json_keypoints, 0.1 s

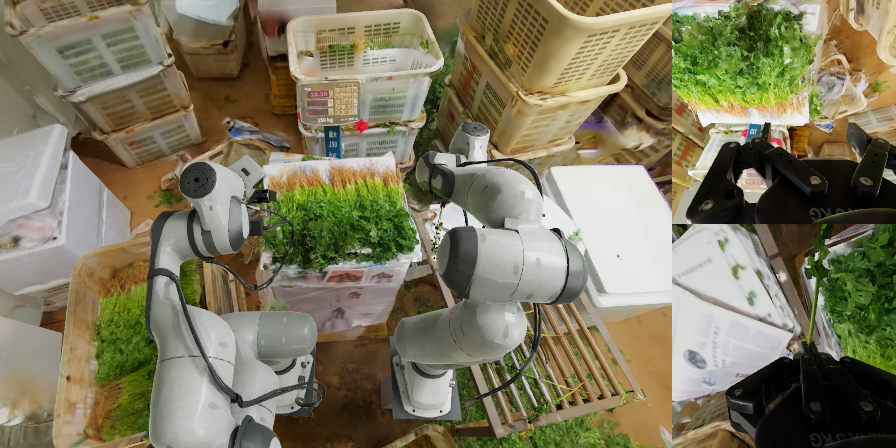R 472 -301 246, 0 -1 -100, 23 97 -1, 3. L 348 280 441, 47 -2 -88, -1 100 -3, 88. Camera -183 29 1231, 50 2 -87, 2 -100 -2
{"right": {"points": [471.3, -299.2, 366.0, 468.9, -311.6, 246.1, 474.1, -289.6, 245.8]}, "left": {"points": [291.6, 282.7, 546.5, 347.4, 333.7, 438.8, 349.0, 226.2, 442.5]}}

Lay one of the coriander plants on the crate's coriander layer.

{"right": {"points": [508.4, -245.7, 371.3, 506.7, -256.1, 251.3, 509.0, -236.1, 251.2]}}
